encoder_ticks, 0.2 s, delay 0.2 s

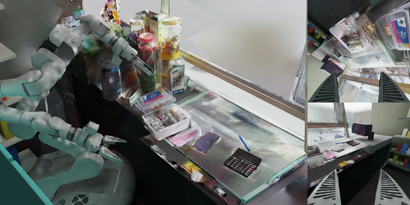R joints -128 3 9 -162 6 -16 6, 337 -262 99, 93 1 -37, 1 -100 1, 119. L joints 90 84 -67 -161 23 -6 -74, 420 174 295, 79 -15 -60, -8 94 -33, 119. Camera 609 -1489 1236, -8 82 -56, 99 10 0
595,2079,2154,203,2113,1863,2119,119,3077,2999,1284,216,2308,1982,1209,119

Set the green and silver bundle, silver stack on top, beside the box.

595,2079,2154,203,2113,1863,2119,119,2961,2997,1415,217,2311,2003,1214,119
